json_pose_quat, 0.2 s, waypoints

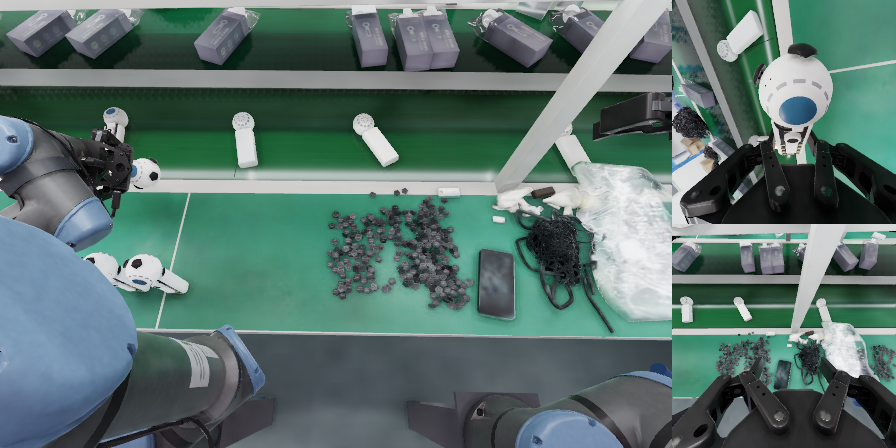R 377 -363 416, 47 -1 -88, 0 -100 1, 88. L 494 482 156, 48 13 -87, -88 14 -46, 51. Camera 77 0 752, 44 2 -90, 2 -100 -1
{"right": {"position": [0.377, -0.363, 0.416], "rotation": [0.005, 0.971, -0.001, 0.240], "gripper": 0.088}, "left": {"position": [0.494, 0.482, 0.156], "rotation": [0.228, -0.644, 0.720, -0.116], "gripper": 0.051}}

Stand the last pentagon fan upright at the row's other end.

{"left": {"position": [0.501, 0.590, 0.214], "rotation": [0.236, -0.727, 0.616, -0.192], "gripper": 0.010}}
